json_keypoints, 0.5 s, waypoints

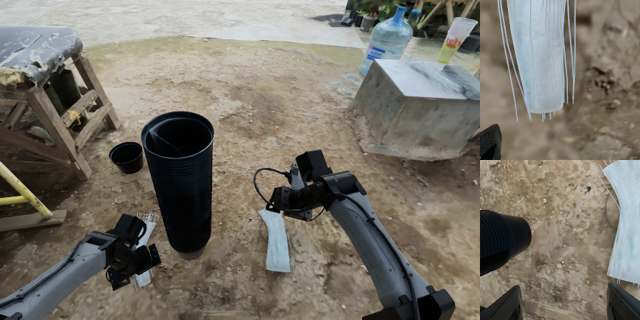R 316 -164 266, 30 43 -85, 1 -89 -45, 59. L 210 246 71, 12 -12 -99, 49 -86 16, 97. Camera -73 -35 861, 70 -2 -71, -1 -100 3
{"right": {"points": [279.4, -216.5, 367.9, 315.5, -129.2, 284.0, 315.9, -199.7, 248.1]}, "left": {"points": [196.2, 259.9, 189.2, 238.9, 195.7, 80.2, 181.3, 296.0, 61.5]}}

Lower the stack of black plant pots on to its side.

{"right": {"points": [164.2, -200.6, 496.7, 228.6, -99.1, 458.0, 214.2, -144.1, 395.5]}, "left": {"points": [172.0, 230.9, 179.9, 213.4, 149.8, 82.1, 131.4, 229.0, 52.6]}}
